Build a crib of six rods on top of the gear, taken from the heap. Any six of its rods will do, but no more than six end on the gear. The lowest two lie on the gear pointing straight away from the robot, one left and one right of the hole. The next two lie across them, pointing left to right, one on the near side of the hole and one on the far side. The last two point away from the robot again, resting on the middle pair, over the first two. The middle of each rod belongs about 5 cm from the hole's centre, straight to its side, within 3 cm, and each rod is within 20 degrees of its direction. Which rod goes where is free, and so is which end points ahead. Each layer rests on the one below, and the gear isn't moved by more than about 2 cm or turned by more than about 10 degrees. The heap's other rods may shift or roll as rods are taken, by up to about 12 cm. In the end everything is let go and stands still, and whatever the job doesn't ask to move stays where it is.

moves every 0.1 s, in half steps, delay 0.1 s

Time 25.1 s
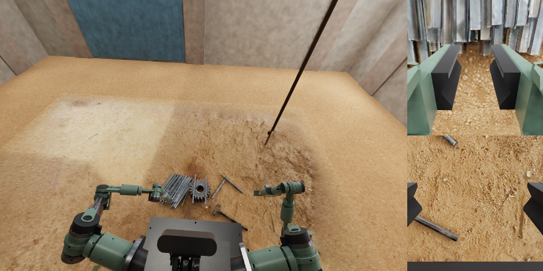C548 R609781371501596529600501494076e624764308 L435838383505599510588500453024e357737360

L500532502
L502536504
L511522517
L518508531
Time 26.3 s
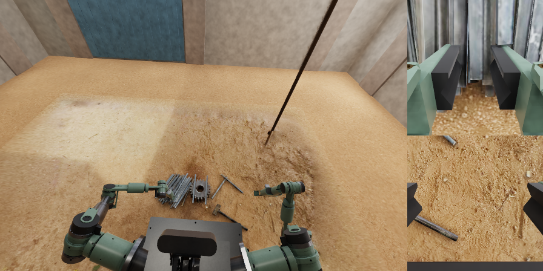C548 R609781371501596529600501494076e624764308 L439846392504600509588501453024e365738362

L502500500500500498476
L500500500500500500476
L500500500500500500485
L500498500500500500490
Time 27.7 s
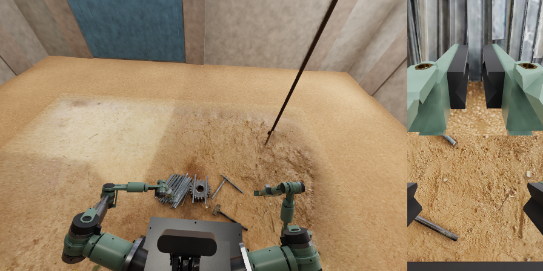C548 R609781371501596529600501494076e624764308 L440840391504600508588500453011e366735364

L541420535502534500490
L566432555502564500490
L577454562500572498490
L575476558500574498490
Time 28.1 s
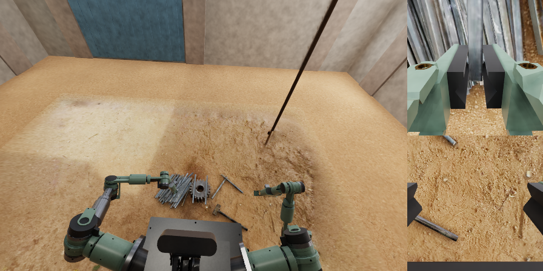C548 R609781371501596529600501494076e624764308 L451826401508599507563500423011e373726371

L572490555500574498490
L573496557500574500490
L577500558500568500490
L583502558500564498490
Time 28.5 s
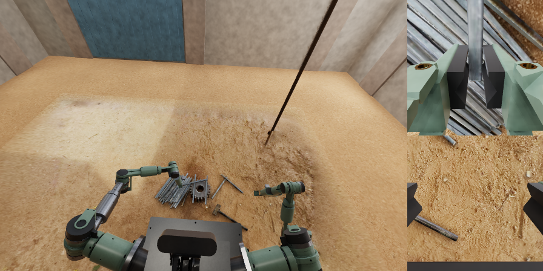C548 R609781371501596529600501494076e624764308 L465826413509600501512500401011e391721375

L561508539500538498490
L540516521500514498490
L519520509
L506518502
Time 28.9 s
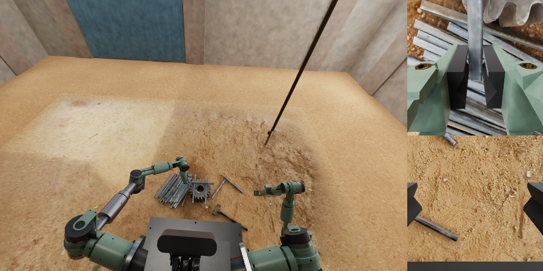C548 R609781371501596529600501494076e624764308 L473828419510599500493500400011e407720374

L502510500
hold
hold
hold
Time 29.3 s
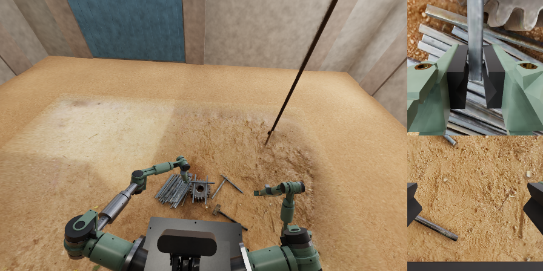C548 R609781371501596529600501494076e624764308 L474829420511599500492501400011e409720374

L502500500500498500520
L502500500500500500520
L500500500500500500519
L500500500500500500507
hold
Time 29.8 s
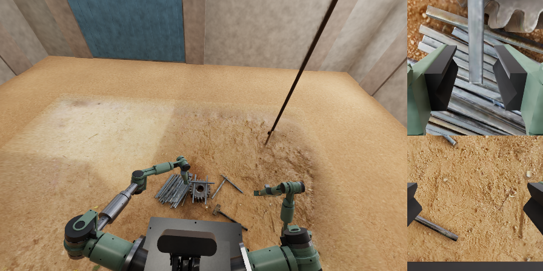C548 R609781371501596529600501494076e624764308 L475829421511599500493501400030e409720374

hold
L500486500
L498472500
L477458482500480502500
L457450467500458500500
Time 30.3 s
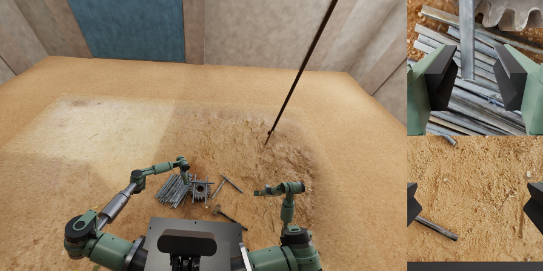C548 R609781371501596529600501494076e624764308 L474825417511599500501500400030e402719375

L434470455502442500500
L422492444502428502500
L417502438500426502500
L421502442500426500500
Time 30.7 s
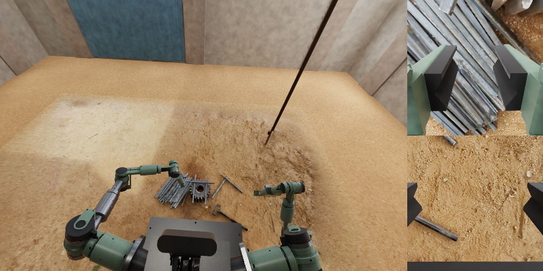C548 R609781371501596529600501494076e624764308 L462820408510599506544501410030e384719376

L436536453500426500500
L449568462500426500500
L472580476498448500500
L491580491500470500500
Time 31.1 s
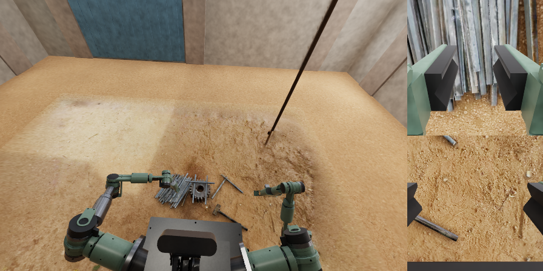C548 R609781371501596529600501494076e624764308 L449831399505599509586500449030e372728370

L500556496500484500500
L500532498
L500514500
L500504498
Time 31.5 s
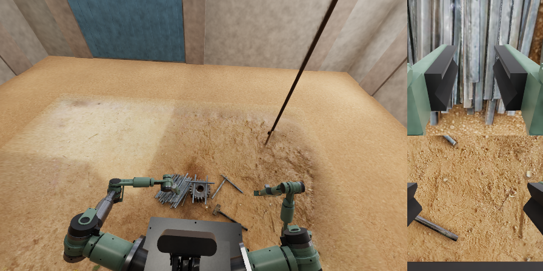C548 R609781371501596529600501494076e624764308 L449838400505599511590500456030e374733368

hold
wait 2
L500510504
L500520506500502500500
L500522502
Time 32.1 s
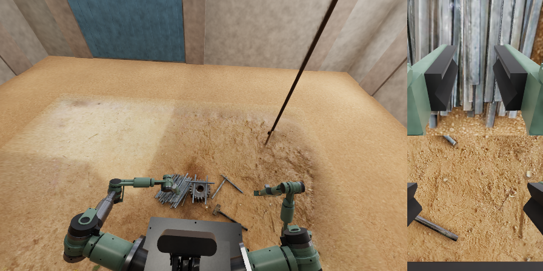C548 R609781371501596529600501494076e624764308 L449840400505599510590500456030e374734367

L500522500
L500520500
L500518500
L500510500
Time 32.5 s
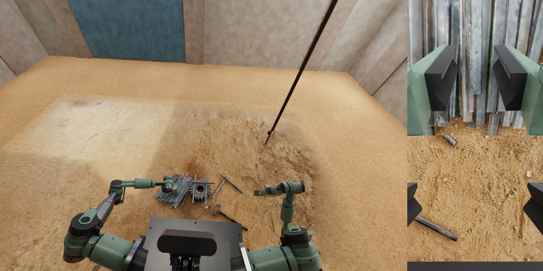C548 R609781371501596529600501494076e624764308 L449845400505599510589500455030e376735366

hold
hold
hold
L500500500500502500470
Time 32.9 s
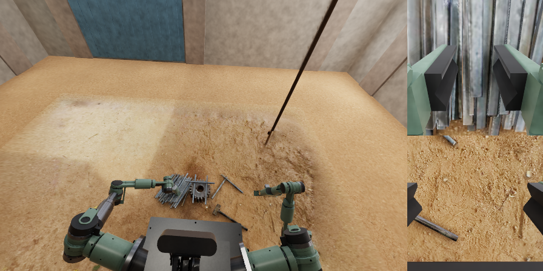C548 R609781371501596529600501494076e624764308 L449845400505599510589500455030e376736366

L500500500500502500470
L500500500500500500480
L500500500500500500490
L500500500500500500490
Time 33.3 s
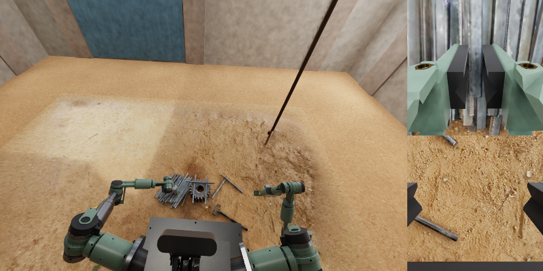C548 R609781371501596529600501494076e624764308 L449845400505599510589500455011e376735366

L500500500500500500490
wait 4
L500486500
L500472500
L500438500
L500410502
L512392503500526500490
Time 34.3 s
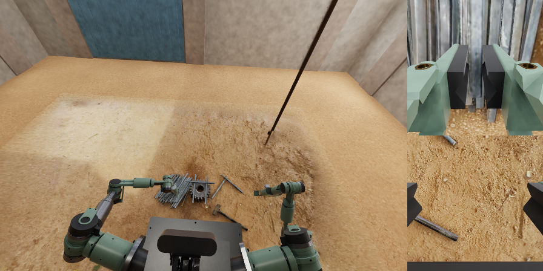C548 R609781371501596529600501494076e624764308 L448837398505599509589500454011e374732368

L520388500500552500490
L548420496502566500490
L568458493502574500490
L579484488500578500490
